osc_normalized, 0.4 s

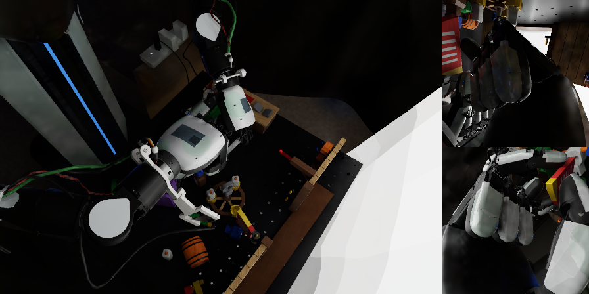R 434 -22 127, -43 36 -83, -14 -93 -33, 22, tips 39 95 69, 40 48 74, 24 75 5, 40 72 -8, 55 71 -20. L 407 5 97, -14 -94 -30, 95 -4 -31, 42, tips 17 -106 82, 17 -37 84, 14 -73 18, 31 -74 7, 48 -74 -3. Camera 628 -214 665, -28 38 -88, 80 59 0

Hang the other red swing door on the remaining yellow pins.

[-0.023, 0.027, -0.050, 0.000, 0.000, 0.000, 0.61, 0.000, 0.000, 0.000, 0.000, 0.000, 0.000, 0.000, 0.000, 0.000, 0.000, 0.000, 0.000, 0.000, 0.000, 0.000, 0.000, 0.000, 0.000, 0.000, 0.000, 0.000, 1.00, 0.000, 0.000, 0.000, 0.000, 0.000, 0.000, 0.000, 0.000, 0.000, 0.000, 0.000, 0.000, 0.000, 0.000, 0.000]
